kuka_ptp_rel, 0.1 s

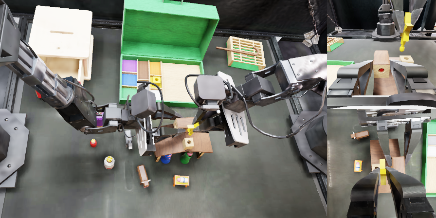R joints 4 2 13 -2 46 3, -22 -9 178, -1 47 -88, 100 2 0, 8. L joints 2 14 53 2 -59 0, 15 9 116, 3 -99 -12, -100 -3 0, 28. Camera -260 191 700, 46 -21 -86, -10 -98 19

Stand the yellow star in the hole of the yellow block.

R: PTP_REL {A1 -1.26, A2 0.31, A3 -0.61, A4 -0.08, A5 0.21, A6 -0.21}
R: GRIP(0.0)
L: GRIP(14.9)
